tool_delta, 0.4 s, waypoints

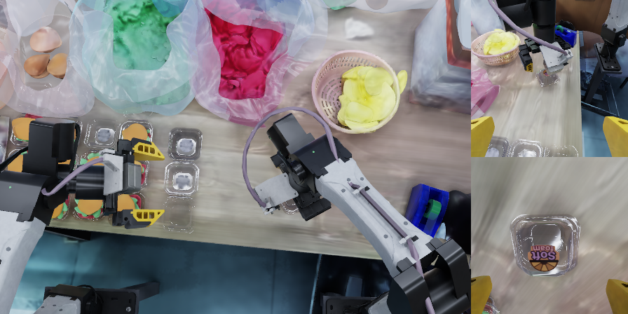R 133 864 157, 1 100 -1, -46 1 89, 93. L -136 696 131, 93 38 4, 5 -1 -100, 90. Camera 953, 0 97 25, 100 0 0

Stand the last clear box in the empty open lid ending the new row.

R502493552501500498501 L500500500500500500501
